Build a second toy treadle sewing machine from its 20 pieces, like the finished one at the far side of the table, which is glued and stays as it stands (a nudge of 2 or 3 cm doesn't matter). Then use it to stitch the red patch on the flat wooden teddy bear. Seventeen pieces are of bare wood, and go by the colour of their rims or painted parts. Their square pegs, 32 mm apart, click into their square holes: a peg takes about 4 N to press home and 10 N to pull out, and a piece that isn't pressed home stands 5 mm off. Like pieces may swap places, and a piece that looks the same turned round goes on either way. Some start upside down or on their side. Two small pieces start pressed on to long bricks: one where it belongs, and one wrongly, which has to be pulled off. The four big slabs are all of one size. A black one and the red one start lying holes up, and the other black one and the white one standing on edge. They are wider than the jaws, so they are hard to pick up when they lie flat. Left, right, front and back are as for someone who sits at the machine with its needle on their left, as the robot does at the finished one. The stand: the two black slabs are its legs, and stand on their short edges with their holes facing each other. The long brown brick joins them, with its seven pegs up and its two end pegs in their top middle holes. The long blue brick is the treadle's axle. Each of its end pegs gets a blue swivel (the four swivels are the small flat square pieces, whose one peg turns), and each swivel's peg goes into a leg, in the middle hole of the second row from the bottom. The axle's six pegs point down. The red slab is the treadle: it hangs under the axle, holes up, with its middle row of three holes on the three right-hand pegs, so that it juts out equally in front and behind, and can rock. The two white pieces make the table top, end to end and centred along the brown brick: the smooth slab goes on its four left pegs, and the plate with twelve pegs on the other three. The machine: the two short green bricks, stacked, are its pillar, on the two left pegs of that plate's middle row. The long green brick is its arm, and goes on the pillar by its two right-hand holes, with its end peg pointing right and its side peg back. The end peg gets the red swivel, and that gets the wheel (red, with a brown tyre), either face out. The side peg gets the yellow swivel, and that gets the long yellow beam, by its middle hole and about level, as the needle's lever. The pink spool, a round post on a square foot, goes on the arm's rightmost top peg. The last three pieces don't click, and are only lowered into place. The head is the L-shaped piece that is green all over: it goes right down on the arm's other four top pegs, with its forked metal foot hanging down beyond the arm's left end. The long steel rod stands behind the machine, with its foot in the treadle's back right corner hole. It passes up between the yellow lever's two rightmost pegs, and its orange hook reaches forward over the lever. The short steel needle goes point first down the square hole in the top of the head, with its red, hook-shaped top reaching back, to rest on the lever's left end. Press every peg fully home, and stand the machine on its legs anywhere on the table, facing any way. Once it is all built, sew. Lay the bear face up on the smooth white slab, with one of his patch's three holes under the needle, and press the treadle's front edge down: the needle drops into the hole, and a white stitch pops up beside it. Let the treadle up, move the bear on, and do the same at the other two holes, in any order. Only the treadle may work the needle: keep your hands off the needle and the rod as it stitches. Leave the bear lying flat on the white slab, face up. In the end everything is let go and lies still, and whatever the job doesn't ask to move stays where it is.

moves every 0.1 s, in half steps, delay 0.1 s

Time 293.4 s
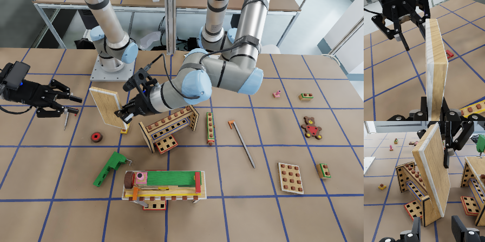C560 R418624334587550501502500400043 L453623329421560514535524590017

L544524498488524502490
L544524500488524502490
L542524500490524502490
L542524502490524504490
L542522504490524506490
